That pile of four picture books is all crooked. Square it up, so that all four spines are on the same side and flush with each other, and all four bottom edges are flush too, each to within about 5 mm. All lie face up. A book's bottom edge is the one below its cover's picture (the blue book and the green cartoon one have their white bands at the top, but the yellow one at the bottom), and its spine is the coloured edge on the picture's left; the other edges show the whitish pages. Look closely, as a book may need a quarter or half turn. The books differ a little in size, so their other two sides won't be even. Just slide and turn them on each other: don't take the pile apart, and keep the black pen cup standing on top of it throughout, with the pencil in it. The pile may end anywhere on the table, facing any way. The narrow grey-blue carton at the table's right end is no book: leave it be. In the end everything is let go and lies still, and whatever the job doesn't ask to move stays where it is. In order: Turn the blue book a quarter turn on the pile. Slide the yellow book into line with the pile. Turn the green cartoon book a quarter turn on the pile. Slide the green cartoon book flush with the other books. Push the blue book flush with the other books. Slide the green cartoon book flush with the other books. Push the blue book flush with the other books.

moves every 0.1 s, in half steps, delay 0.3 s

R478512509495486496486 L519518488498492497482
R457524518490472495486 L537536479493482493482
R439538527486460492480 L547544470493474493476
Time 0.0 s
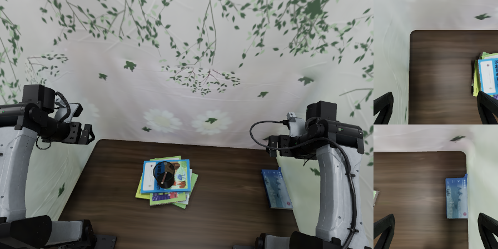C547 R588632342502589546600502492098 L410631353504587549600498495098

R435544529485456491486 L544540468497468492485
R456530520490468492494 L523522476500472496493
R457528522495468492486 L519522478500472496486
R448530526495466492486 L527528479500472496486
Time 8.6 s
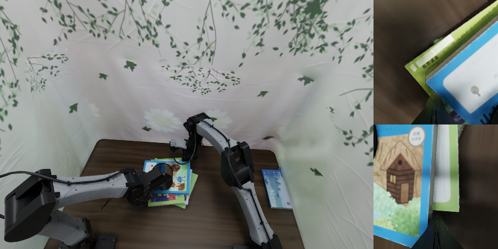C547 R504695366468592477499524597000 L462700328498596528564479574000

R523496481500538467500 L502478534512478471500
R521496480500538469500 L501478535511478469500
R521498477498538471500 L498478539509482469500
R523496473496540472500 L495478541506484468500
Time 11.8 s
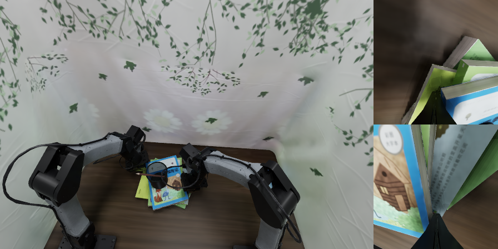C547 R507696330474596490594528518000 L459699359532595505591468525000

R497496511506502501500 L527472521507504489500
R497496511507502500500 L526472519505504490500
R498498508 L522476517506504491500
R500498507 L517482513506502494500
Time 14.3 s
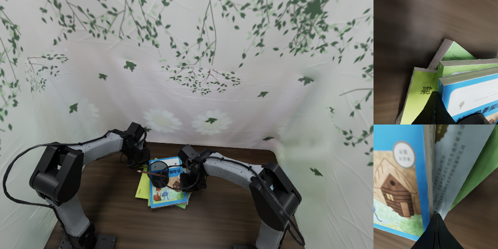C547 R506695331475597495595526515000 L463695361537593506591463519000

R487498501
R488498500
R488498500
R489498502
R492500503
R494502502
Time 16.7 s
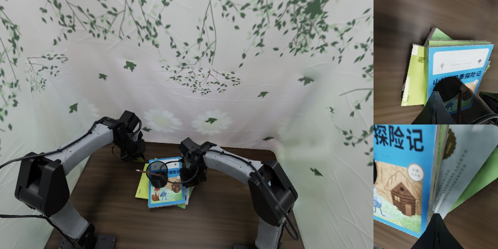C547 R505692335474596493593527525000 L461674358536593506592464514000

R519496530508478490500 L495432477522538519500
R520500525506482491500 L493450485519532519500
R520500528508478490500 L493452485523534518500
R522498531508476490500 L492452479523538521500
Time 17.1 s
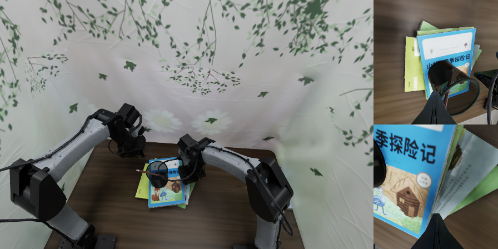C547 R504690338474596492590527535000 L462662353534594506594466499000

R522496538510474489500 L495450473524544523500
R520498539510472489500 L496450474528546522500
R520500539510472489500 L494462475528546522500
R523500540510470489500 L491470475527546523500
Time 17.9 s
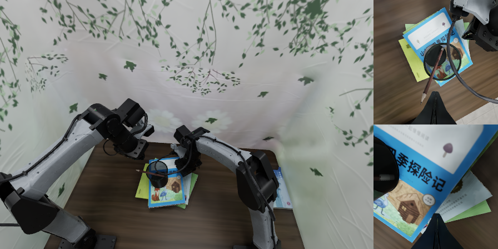C547 R502688346477597490578524558000 L466646341527595513587481454000

R524502539509470487500 L481512477526546526500
R522502538510470489500 L479528478525546529500
R523504537510470489500 L479540482525546532500
R525504536509470487500 L479546482525544532500
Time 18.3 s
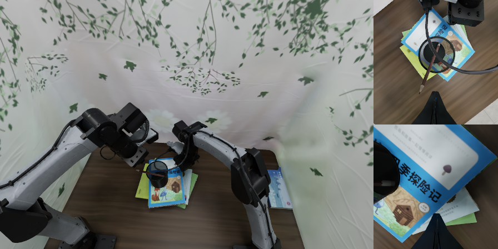C547 R500687351479597490569522569000 L467642335526595519574494433000

R526506533507470489500 L478554483525544532500
R526506533507470489500 L476560484526544531500
R526506531507470489500 L473570487526544531500
R526506531507470489500 L473578487526544533500
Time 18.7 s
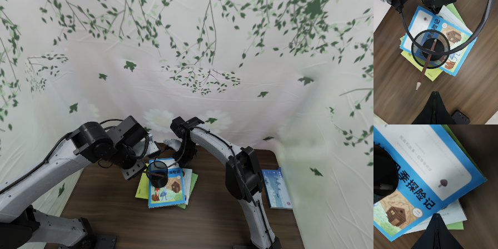C547 R499686356481598490558520579000 L467646329524594525555508417000

R527508528507470489500 L471588488526542533500
R529508527507470489500 L472596489525542532500
R530508521505478490500 L471576495521530529500
R531508519505480490500 L472578496518526529500
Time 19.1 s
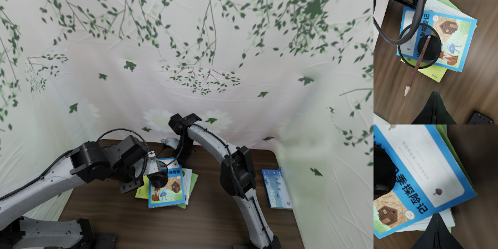C547 R498686359482598489545518587000 L466655324524592531533523409000

R532508518504480488500 L477584500519524526500
R532508518504480488500 L473592498516524525500
R531510519503480489500 L471594499515520524500
R531510516503480489500 L474594500514516522500
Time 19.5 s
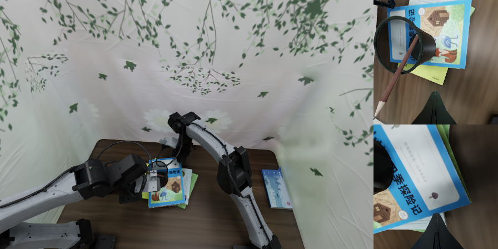C547 R498686361484598489535516592000 L465666321524590536515533407000

R531510516503480489500 L472590501512514523500
R532510513503486489500 L472568501509508522500
R532510513503488489500 L473558503507506519500
R531510511503490489500 L478554507508504516500
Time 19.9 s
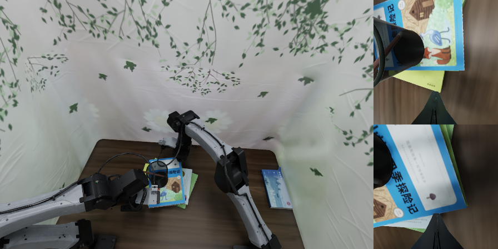C547 R498686362485598489525515596000 L465680320525589539504539408000

R532508510503490489500 L474556504508502516500
R532508510503492489500 L473552503506502517500
R532508510503492489500 L474548504506502517500
R532508510500494488500 L475544506506502517500
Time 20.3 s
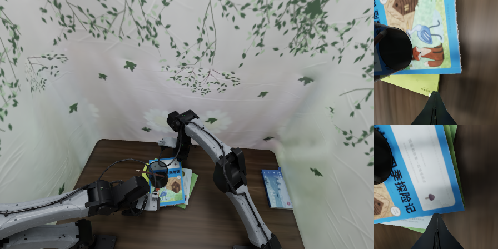C547 R498686363486598489519514597000 L464687320525588540500542409000

R531510509500494488500 L474544504505502518500
R531512509501496490500 L473544503505502518500
R531510509501496490500 L473542503503500517500
R529510505500496488500 L473540503503500517500
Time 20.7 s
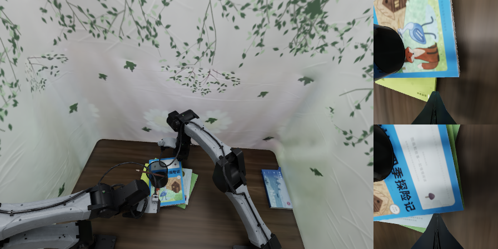C547 R498686363486598489516514598000 L464691319525588541498543410000

R520506502500498493500 L474532504503500517500
R508504502 L474528504503500517500
R503504498 L474526504503500517500
L474526504503500517500
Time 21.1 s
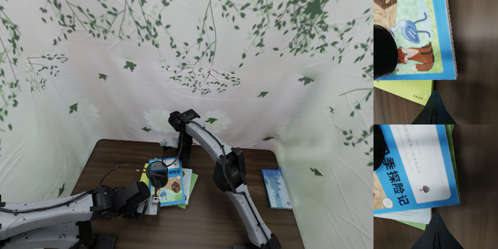C547 R501687364490599489514512598000 L464693319525588541497543410000

L474526504505498516500
L479518504503498512500
L489508505503500508500
L495504503
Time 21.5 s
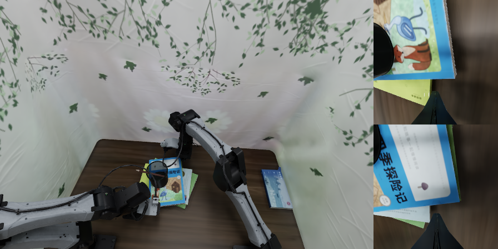C547 R502687364491599489514512598000 L463695319523588541496543410000

L497502502
hold
hold
hold
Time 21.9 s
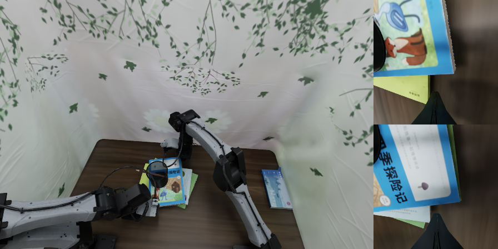C547 R502688364491599489514512598000 L461696320519589542494544410000

R505516497496500498500 L495512503496500505500
R511532495492500495500 L488522507495500510500
R517544497489500493500 L486528511492500514500
R519550497489500493500 L487528513491500515500
R518558495487498491500 L487528513491500515500
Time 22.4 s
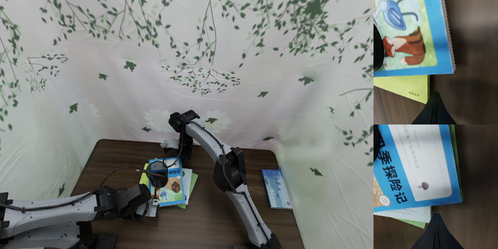C547 R502689364492599487514514598000 L460698320517589542493544410000

R519562493487498491500 L492524514490502514500
R511546495491498494500 L502510511494502506500
R507528496495498496500 L510498508
R502514499 L519488507498502494500
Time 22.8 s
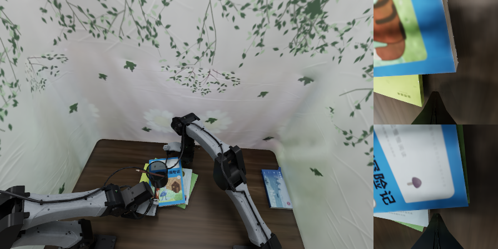C547 R506695363496598482516518597000 L456704322505592538489538408000

R500510500 L519488507497500492500
R501508502 L519488507499500491500
R499508503 L519488507499498491500
R501508502 L519488507500500493500
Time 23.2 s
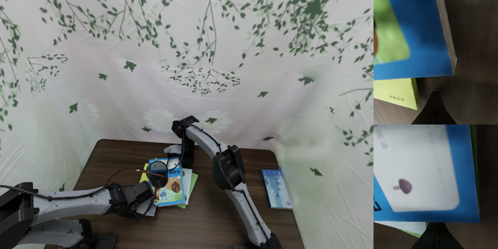C547 R507699362498598479516521596000 L455706322502593536486536408000

R499506503 L515490505500500493500
R497488499502500503500 L508494505
R494472499504500507500 L503498505
R499472491504500507500 L502496511
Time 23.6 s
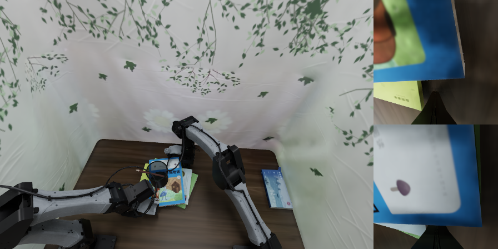C547 R507700362498598479515521596000 L456705323504593536487537408000

R504470483504500507500 L500498514
R511464479504508507500 L503498524501508502500
R513456480507516507500 L505498530499516503500
R519454481509526506500 L510498534499526503500
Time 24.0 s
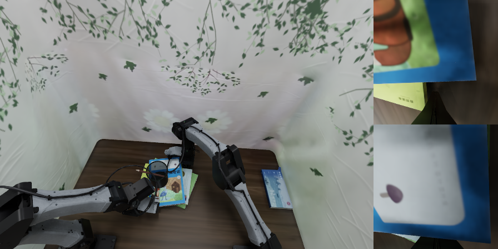C547 R507702361499598478515522596000 L457704324505593536488537408000

R521456477505532504500 L513492539504532502500
R516458480502528503500 L513492532506528501500
R509466480500524504500 L513490528506524501500
R503474482500520504500 L512492523504520500500
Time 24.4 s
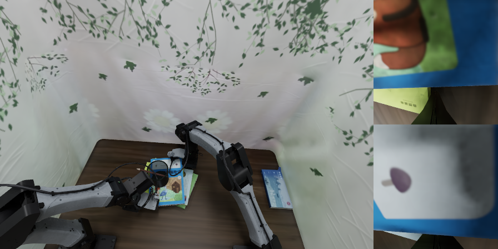C547 R511702359497598481521520596000 L457705328508594533482534408000

R502476480499518506500 L514492522504518500500
R500478481499518506500 L514492522504518500500
R498476482499518506500 L514490522504516500500
R497476481499518506500 L514490522506516498500
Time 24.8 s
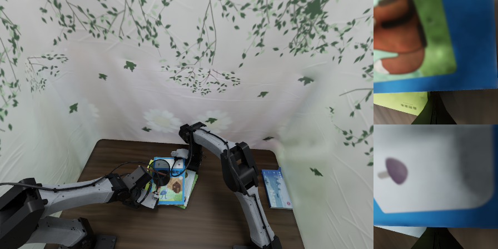C547 R514702357497598481531519593000 L458705331511594532472534410000

R495472484500514507500 L514490519505512497500
R490472485500512507500 L513490518505508497500
R489472486500508507500 L513490513505504497500
R487470487500506507500 L512490511505502497500
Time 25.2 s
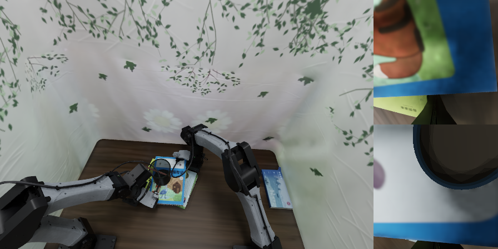C547 R516704356497598480537519591000 L458705332512594531465534412000

R488470489500506507500 L512490511
R488472489500506507500 L512490511
R487472491501504509500 L509490511
R489476493500502507500 L507492507
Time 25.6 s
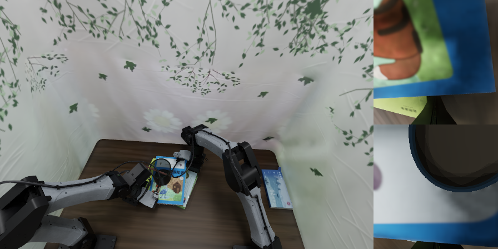C547 R516704356497598481539519590000 L458705333513594531464534413000

R490486495499500506500 L503496505
R492496495
R495498496
R495498496
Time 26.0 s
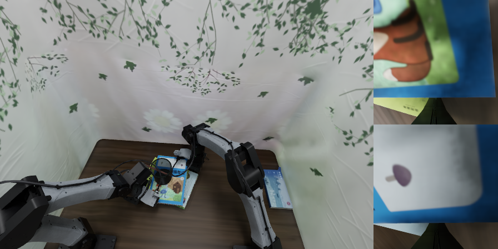C547 R516701356494598482541519589000 L459704334514593533464536414000

R495500496
R494500499
R494500499
R494500499
R494500499
R496500500
R496500500
R496500500
R496500500
R497500502
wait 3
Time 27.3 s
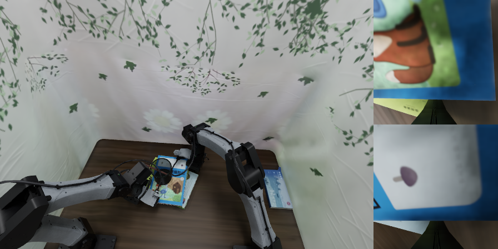C547 R516700355493598481541520589000 L460703334514593533463536414000

hold
R504492521507502500500 L501496487500506504500
R508482542514504500500 L504492472501512509500
R515480543515520498500 L493494467502516506500
R528484537513536494500 L478498462504520502500
